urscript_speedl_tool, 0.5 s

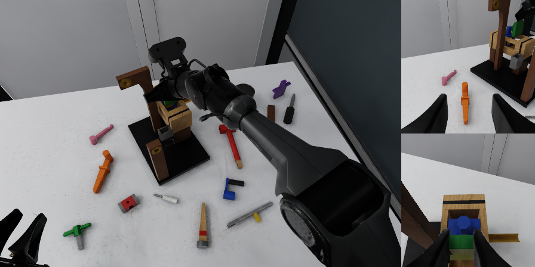R -77 433 459, -39 64 66, 86 0 51, 18. L -297 426 121, 15 20 97, 99 0 -16, 40. Camera 646, 0 81 58, 100 0 0

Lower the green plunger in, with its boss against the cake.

speedl(in_tool([-0.006, 0.000, 0.005, 0.02, -0.01, 0.00]), a=5) # right
rq_move(255) # right
speedl(in_tool([0.000, 0.000, 0.000, 0.00, 0.00, 0.00]), a=5) # left
rq_move(161) # left
